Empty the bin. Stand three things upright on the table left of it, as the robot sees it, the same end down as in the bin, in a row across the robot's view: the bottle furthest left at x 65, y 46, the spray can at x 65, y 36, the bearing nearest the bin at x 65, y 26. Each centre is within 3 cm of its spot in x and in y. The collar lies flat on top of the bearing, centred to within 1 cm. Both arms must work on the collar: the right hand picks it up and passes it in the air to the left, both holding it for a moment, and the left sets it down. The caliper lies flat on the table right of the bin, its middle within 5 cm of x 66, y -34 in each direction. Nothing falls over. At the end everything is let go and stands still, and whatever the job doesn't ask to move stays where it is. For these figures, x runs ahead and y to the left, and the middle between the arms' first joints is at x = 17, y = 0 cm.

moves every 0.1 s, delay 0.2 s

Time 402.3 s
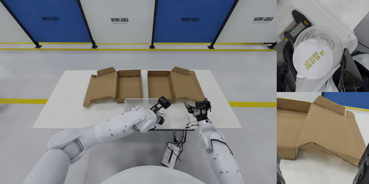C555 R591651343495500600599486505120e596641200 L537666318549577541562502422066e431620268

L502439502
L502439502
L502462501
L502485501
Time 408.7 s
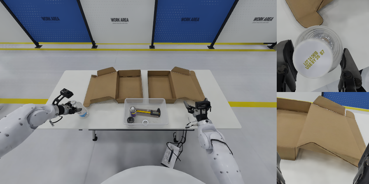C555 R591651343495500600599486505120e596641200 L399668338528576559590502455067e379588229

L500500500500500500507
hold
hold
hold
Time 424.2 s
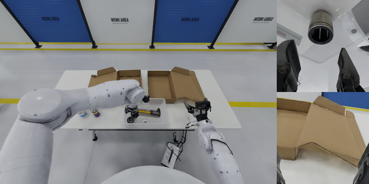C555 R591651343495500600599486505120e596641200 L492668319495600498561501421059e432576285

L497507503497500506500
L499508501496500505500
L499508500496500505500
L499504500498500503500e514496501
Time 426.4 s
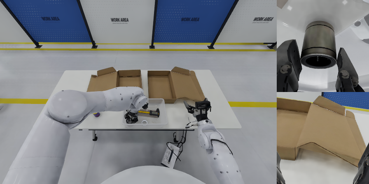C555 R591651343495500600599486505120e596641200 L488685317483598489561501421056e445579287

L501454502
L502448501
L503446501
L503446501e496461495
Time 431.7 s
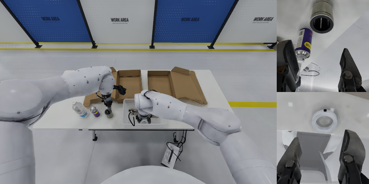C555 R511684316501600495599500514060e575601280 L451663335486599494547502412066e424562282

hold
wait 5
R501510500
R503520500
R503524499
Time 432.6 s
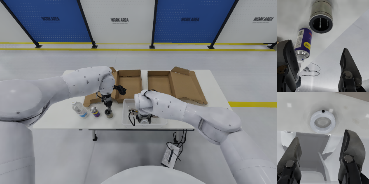C555 R511684316502600496599499515060e574601280 L451663335486599494547501412066e424562282

R502521499
R501514499
R502510499
R501505500500501500460
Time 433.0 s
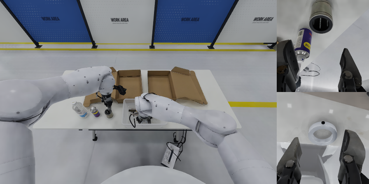C555 R511691316501600496599499515060e573604279 L451663335486599494547501412066e424562282

R501503500499500500460
R501502500499500500460
R500501500500500500460
R500501500500500500460
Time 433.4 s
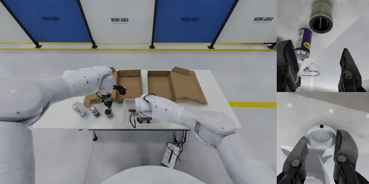C555 R512693316501600495599499515041e573605279 L451663335486599494547501412066e424562282

R501501500500500500460
R501484500
R501467500
R500450502
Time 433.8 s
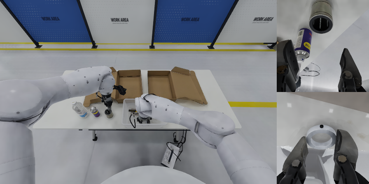C555 R512693316502600495599499515041e573604279 L451663335486599494547501412066e424562282

R499444502e512460511
R499442503506497505490e525462507
R502443506513494508490
R501466501508496507490
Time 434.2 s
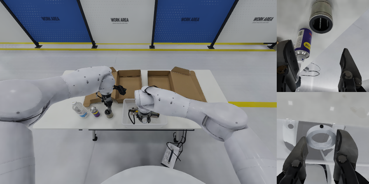C555 R511674316500600496599501515041e578594282 L451663335486599494547501412066e424562282

R497486499502498503490
hold
hold
hold
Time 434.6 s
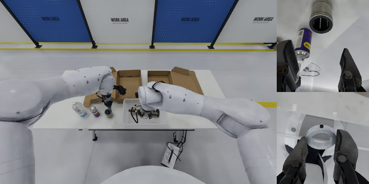C555 R512663317494600504598505520041e586588282 L451663335486599494547501412066e424562282

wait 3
R498497500505498504490 L504497498498496496494
R495495500509496508490 L508494496495492492494
R493494498511494511490 L509492496493489490500
R492493497513493512490 L510493495492487489500
R492492497513492512490 L510492495492486488500
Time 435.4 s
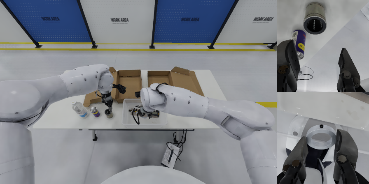C555 R510661317487598513597510524041e591590280 L454661333494599488553493416061e423563281

R491492496513492512490 L510492495492487488500
R492492497513493512490 L510492495493487488500e497501499
R492492496513493512490 L511492495492487488500e497500499
R492492496513493513490 L507492495492487489500
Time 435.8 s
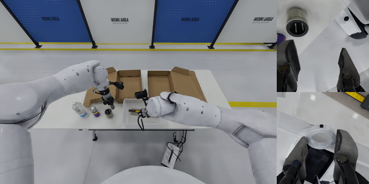C555 R507658318469590529591520537041e601597274 L459657331515596478565473429061e420565281

R492492496513493513490 L508492496492486489500
R493493497513493512490 L510492494492486488500
R493492497513493512490 L511492495492487488500
R494493497513493512490 L510493494492487488500
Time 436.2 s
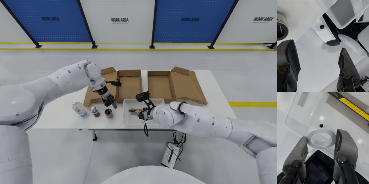C555 R504655318452578540583526548041e609602267 L464653329533590472571457444061e418566280

R494493497513493511490 L511492494492487488500
R494494497513493511490 L511492493492487488500e489502494
R494494496513493512490 L512492493492487488500e489502494
R495496496512494512490 L509494493491488489500
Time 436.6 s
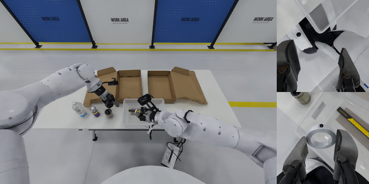C555 R500650318434557549571528564041e616606259 L469648327556577471570437466061e412570277

R495496497512494511490 L509493493491487488500
R495496499513494511490 L511493492491487488500
R496496499513494511490 L511492492492487488500
R496497499512494511490 L512492493492488488500
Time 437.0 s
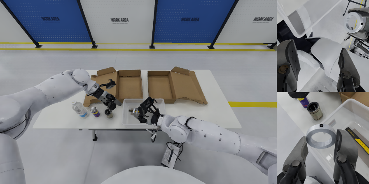C555 R496646317420534550559526576041e618609254 L474644325574563475562423488061e407571274

R496497499512494511490 L512492492492488488500
R495497499513493511490 L512492492492487488500
R495497499513493511490 L512492492491487487500
R495497500512494511490e488516499 L512492492491488487500
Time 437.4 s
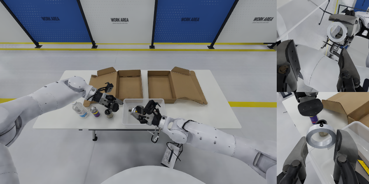C555 R494642317413513547549520585041e618612252 L478641324586549483550414505061e401574269

R494496499512494511490e485517500 L512492492491488488500
R498498501507497506490 L507495494495493493500
R501502503 L503499495498499498500
hold
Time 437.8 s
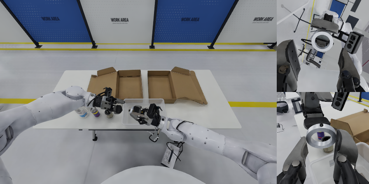C555 R491639316408489537536509593041e613617253 L483637321595531496531408524061e395577263

hold
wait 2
L509502496
L516503493
L515503492
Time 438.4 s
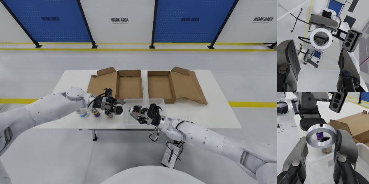C555 R491640317408488537536508593041e612617253 L484636321595530497530408526061e394577263

L512503493
L511503494
L511503493
L509503494
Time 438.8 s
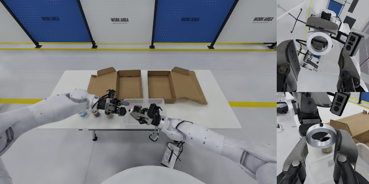C555 R491640317408488537536508593041e612618253 L489637319595530497529408525061e395577263

L506503495
L506503496
L506503496
L507503495
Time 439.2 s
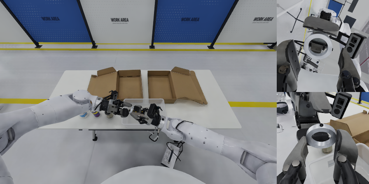C555 R491640317408488537536508593041e612618253 L492637317596529497529408525061e395577264

L506503496
L503503497500500500460
L501502498500500500460
L500502498500500500460
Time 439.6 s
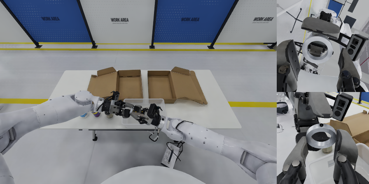C555 R491640317408488537536508593041e612618253 L495638316595529497529408525061e396577264

L500501499500500500460
L500501499500500500460
L500501499500500500460
hold
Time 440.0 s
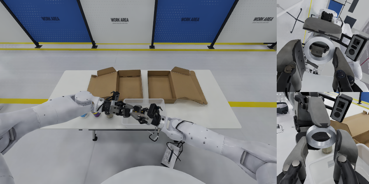C555 R491639317408488537536508593041e612618253 L495638316595530497530408525043e396577264

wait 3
R500500499500500500518
R500500499500500500518
R500500500500500500516
hold
hold
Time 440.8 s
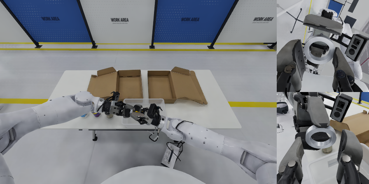C555 R491640317408488537536508593054e612618253 L495638316595530497529408525043e396577264

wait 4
R513502495
R525505490
R526510495498499493491 L487498505
R520511501497497487491 L474497510501501501490
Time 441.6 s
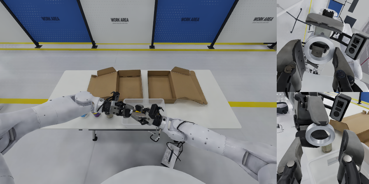C555 R494640316408488537537508593057e614616252 L495638316595530497529408525043e396577264

R516507509497497484493 L471501513506502506490
R513507512497497482500 L476505511510505510490
R511506512497496482500 L481506509512507512490
R512507513497496482500 L482508509513508513490
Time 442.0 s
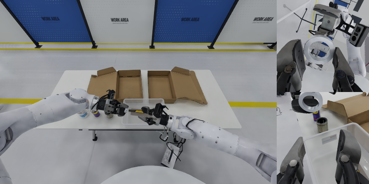C555 R502646317406508534535506594049e621610250 L486639318594535495535409520043e395576263

R512508514498496482500 L482507508513508512490
R513508514498496481500 L482508507513508512490
R513508515497497481500 L482508507512508513490
R512507514497497482500e493493513 L483508508512508513490
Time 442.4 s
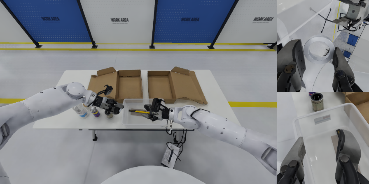C555 R508651321410535528530502595048e622604254 L478643321585552492552415498043e396572264

R512508514497497482500e490494514 L482507509513508512490e499494498
R511507515497497482500 L482508507513508512490e498495497
R511506516497496482500 L484506508513507512490
R512507515497496482500 L485506506513508512490
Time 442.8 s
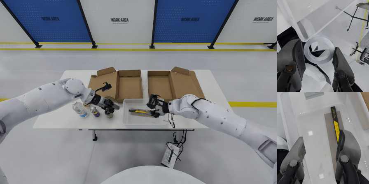C555 R513656325421557522527500596048e620600258 L471648322574567493565427480043e396569264

R513509516497497481500 L483507506513508512490
R512509515497497481500 L483508505512508512490
R512509515497497481500 L484507505512508512490
R513509515497497481500 L484508506512508512490
